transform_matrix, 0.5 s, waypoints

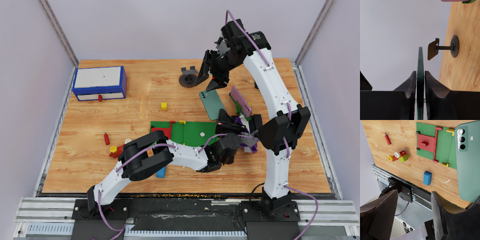R 366 -60 278, 20 58 -79, -4 -80 -60, 45. L 322 -143 166, 97 -23 -6, -6 -1 -100, 8. Camera -196 -4 958, 52 2 -85, 1 -100 -2
right matrix: 0.979 -0.041 0.199 0.366 -0.152 -0.797 0.584 -0.060 0.135 -0.602 -0.787 0.278; gripper: 0.045
left matrix: -0.232 -0.062 0.971 0.322 -0.973 -0.009 -0.233 -0.143 0.023 -0.998 -0.058 0.166; gripper: 0.008

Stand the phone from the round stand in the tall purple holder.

right matrix: 0.982 -0.126 0.140 0.370 -0.188 -0.717 0.671 -0.039 0.016 -0.686 -0.728 0.272
left matrix: -0.233 -0.055 0.971 0.322 -0.972 -0.010 -0.234 -0.144 0.023 -0.998 -0.051 0.167; gripper: 0.000
